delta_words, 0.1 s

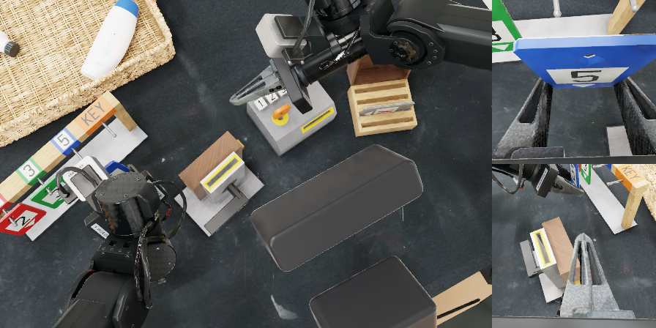R -7 589 214, -86 35 -37, -35 14 93, 0. L -191 695 119, -43 67 60, 77 -8 64, 53. Camera 817, 0 98 21, 100 0 0

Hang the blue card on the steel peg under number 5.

R right 20 down 4 away 19 tipaway 1 cw 2 tipright 2 L left 14 down 26 away 8 tipnear 1 ccw 3 tipleft 2 close 40
